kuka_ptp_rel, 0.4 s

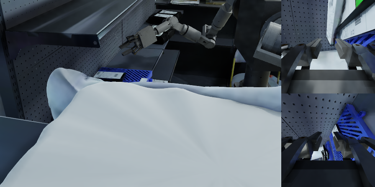R joints 97 -65 -70 -108 59 53 67, 671 -324 148, 79 52 -33, -28 -18 -94, 31. L joints 73 46 -41 -102 46 36 -13, 723 338 128, 90 -37 -21, -20 6 -98, 37. Torso joints 134. Base. Camera 487 1217 712, 5 -88 -47, -100 -6 0

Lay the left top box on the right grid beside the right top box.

R: GRIP(30.7)
L: PTP_REL {A1 -0.49, A2 4.08, A3 -2.41, A4 6.32, A5 1.45, A6 -4.07, A7 0.54}
L: GRIP(36.5)
SET_base({forward 0.0, left 0.0, turn_left 0.17})
